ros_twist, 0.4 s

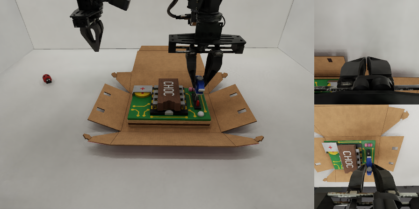R 280 -93 99, 0 0 -100, -3 -100 0, 16. L 433 187 129, 2 -1 -100, 100 -1 2, 0. Camera -110 -3 320, 80 2 -60, 2 -100 -1

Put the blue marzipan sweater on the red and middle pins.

right_twist: {linear: {x: -0.013, y: 0.006, z: -0.012}, angular: {x: 0.00, y: 0.00, z: -0.01}}
right_gripper: {position: 0.000}
left_twist: {linear: {x: 0.000, y: -0.002, z: 0.002}, angular: {x: 0.00, y: 0.00, z: 0.00}}
left_gripper: {position: 0.000}
